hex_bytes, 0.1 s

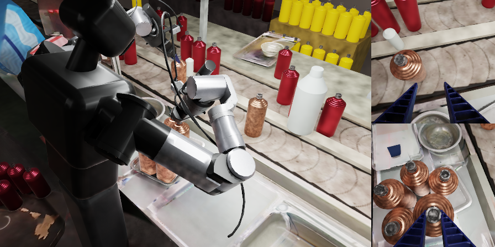R -18 687 894, -37 77 52, 81 0 58, 24. L -40 648 1318, 53 76 37, 57 0 -82, 47. Camera 873, 0 62 79, 100 -1 0

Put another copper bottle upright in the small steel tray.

8018077FE800800800FFF86776F8468248027CA8A2
